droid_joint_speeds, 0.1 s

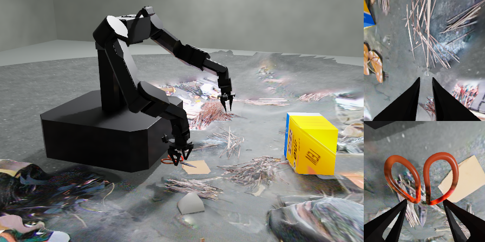R joints -45 31 95 -82 61 58 -19, 336 -193 94, 0 0 -100, 26 97 0, 76. L joints 33 -48 -47 68 9 -56 -33, 426 378 182, 19 -7 -98, -97 -18 -18, 25. Camera 901 -1732 893, -32 88 -34, 94 34 0

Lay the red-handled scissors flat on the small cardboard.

[0.11, -0.38, -0.45, 0.36, -0.24, 0.39, 0.23, 0.65, 0.00, 0.00, 0.00, 0.00, 0.00, 0.00, 0.00, 0.74]
